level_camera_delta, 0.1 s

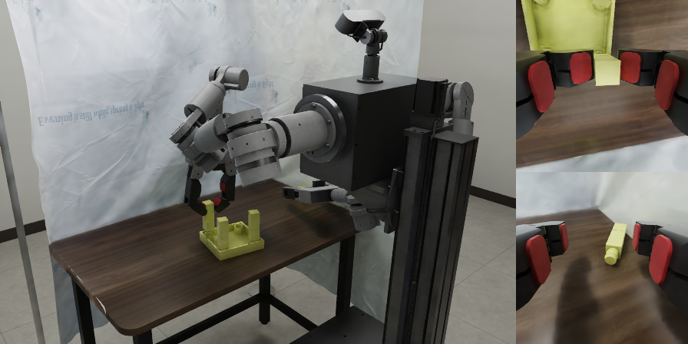R 172 720 1760, -30 31 90, 95 2 31, 106. L -159 676 1453, -7 99 -9, -86 -11 -50, 3. Camera 784, 0 34 94, 100 0 0

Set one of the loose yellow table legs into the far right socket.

R500500500500500500499 L500493501500500500517
